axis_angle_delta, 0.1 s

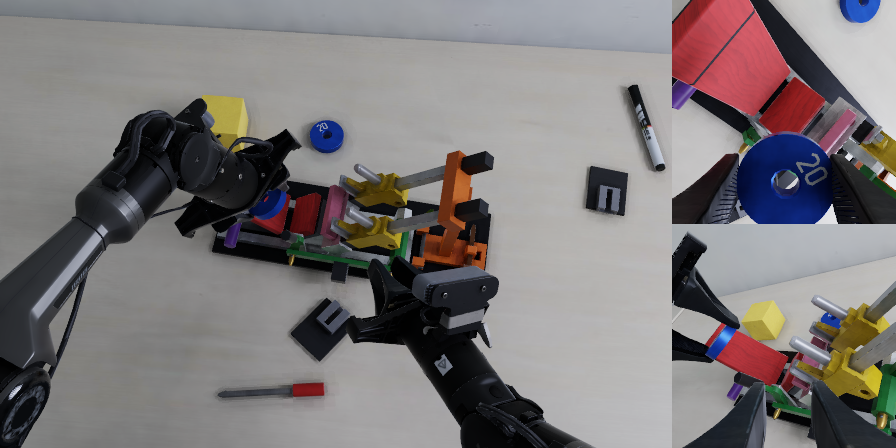R 282 -43 197, 79 51 -33, 36 -83 -42, 24. L 376 114 163, 27 -27 -92, 59 -71 38, 49. Camera -1 -14 951, 40 4 -91, 10 -99 0

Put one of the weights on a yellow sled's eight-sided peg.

right position: 0.0 0.0 0.0; rotation: -0.79 -0.38 0.48 0.1; gripper: 2.5
left position: 2.3 -3.3 1.5; rotation: -0.96 0.24 0.13 7.4; gripper: 0.7
